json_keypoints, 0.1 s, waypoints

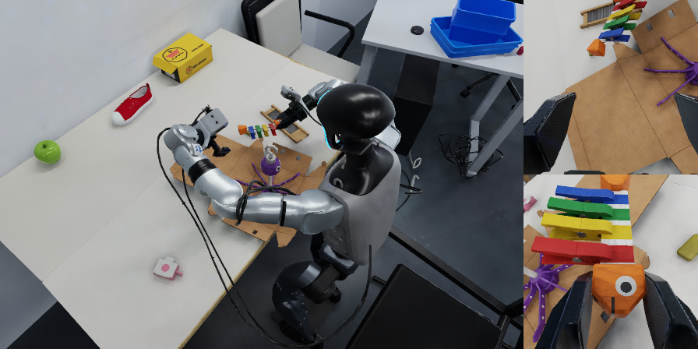R 327 -155 113, 40 79 -46, 71 -58 -39, 34. L 358 75 221, 2 -74 -67, -94 22 -27, 79. Camera -145 516 958, 37 -46 -81, -78 -63 0
{"right": {"points": [279.1, -250.4, 168.0, 308.0, -139.6, 123.3, 346.4, -171.0, 102.5]}, "left": {"points": [355.6, 163.7, 301.9, 311.5, 85.7, 207.8, 404.3, 63.5, 235.1]}}

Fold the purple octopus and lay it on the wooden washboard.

{"right": {"points": [257.0, -296.5, 164.1, 299.0, -195.6, 110.7, 329.7, -219.7, 104.0]}, "left": {"points": [343.5, 178.6, 272.1, 285.8, 81.9, 207.1, 383.2, 65.1, 222.9]}}
